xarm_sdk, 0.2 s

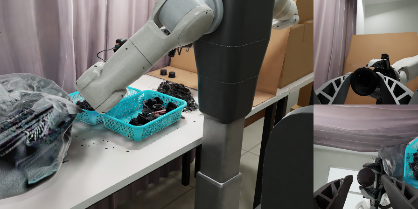R 392 -104 264, 34 93 11, 13 7 -99, 48. L 398 -47 266, 16 -92 37, -99 -17 0, 37. Camera -642 973 626, 63 -67 -39, -72 -69 1
right.set_servo_cartesian([392.3, -104.4, 263.6, -83.5, -5.6, -20.6])
right.set_gripper_position(492)
left.set_servo_cartesian([398.3, -47.3, 265.6, -0.2, -68.3, 100.0])
left.set_gripper_position(382)

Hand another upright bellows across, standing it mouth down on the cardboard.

right.set_servo_cartesian([393.0, -96.7, 264.0, -83.7, -5.6, -20.4])
right.set_gripper_position(508)
left.set_servo_cartesian([398.3, -46.3, 267.6, -0.6, -67.9, 100.4])
left.set_gripper_position(0)
